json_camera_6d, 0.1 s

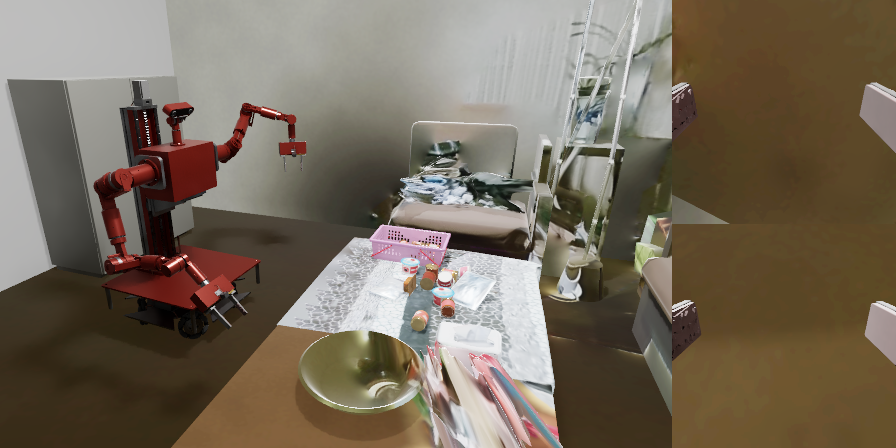R -380 360 1679, 68 73 -5, -40 32 -86, 94. L -262 -338 2734, 3 97 23, -96 9 -28, 94. Base. Head 0 32. Camera 847, 0 -94 -34
{"right": {"position": [-0.380, 0.360, 1.679], "rotation": [0.613, -0.602, -0.511, -0.403, 0.318, -0.858], "gripper": 0.094}, "left": {"position": [-0.262, -0.338, 2.734], "rotation": [0.292, 0.215, -0.932, -0.956, 0.093, -0.278], "gripper": 0.094}, "base": [0.000, 0.000, 0.000], "head": [0.000, 0.556]}

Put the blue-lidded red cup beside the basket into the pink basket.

{"right": {"position": [-0.380, 0.359, 1.679], "rotation": [0.612, -0.603, -0.511, -0.403, 0.318, -0.858], "gripper": 0.094}, "left": {"position": [-0.262, -0.338, 2.734], "rotation": [0.292, 0.215, -0.932, -0.956, 0.093, -0.278], "gripper": 0.094}, "base": [0.009, -0.002, -0.012], "head": [0.000, 0.556]}
